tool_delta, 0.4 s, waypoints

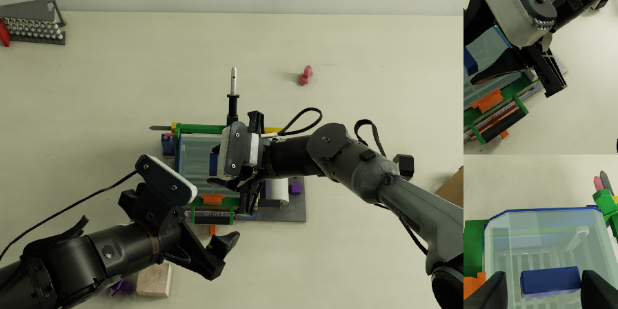R 5 719 308, -70 68 19, 13 -14 98, 48. L -16 623 189, 56 69 46, 75 -20 -62, 99. Camera 849, 3 91 42, 100 -4 0

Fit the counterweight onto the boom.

R504501498500502499501 L500500500500500500501
